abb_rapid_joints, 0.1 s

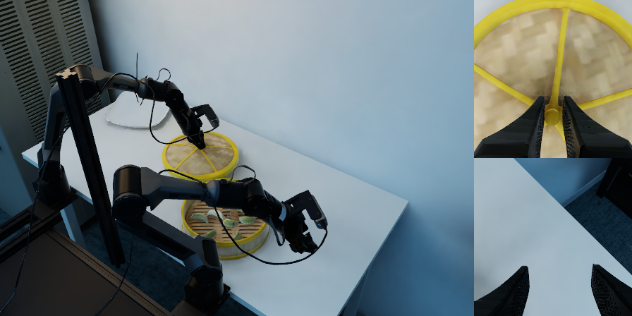R joints -43 53 -28 1 30 -2, 186 -459 164, 48 -42 -77, -66 -75 1, 57. L joints -31 112 -82 -5 42 4, 388 44 99, 31 -20 -93, -55 -83 0, 16. Camera -473 -721 978, 63 45 -63, 58 -81 0
T_ROB_R: MoveAbsJ [-43.4,53.2,-28.4,0.6,30.0,-2.3], vmax, fine, tool0;
T_ROB_R: g_MoveTo 56.8;
T_ROB_L: MoveAbsJ [-31.3,112.2,-82.1,-4.8,41.5,4.3], vmax, fine, tool0;
T_ROB_L: g_MoveTo 16.4;

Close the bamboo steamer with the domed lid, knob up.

T_ROB_R: g_MoveTo 57.0;
T_ROB_L: MoveAbsJ [-31.3,112.1,-82.1,-4.8,41.7,4.3], vmax, fine, tool0;
T_ROB_L: g_MoveTo 0.0;
